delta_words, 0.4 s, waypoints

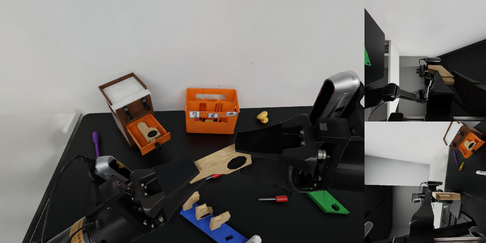R 71 212 126, -94 22 26, 24 97 9, 65. L 1 228 110, 85 -28 44, -27 -96 -9, 28. Camera 628, -3 76 65, 100 4 0

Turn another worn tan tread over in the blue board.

R left 1 down 2 away 2 tipright 1 open 1 L up 5 near 2 tipaway 1 tipright 1 close 5
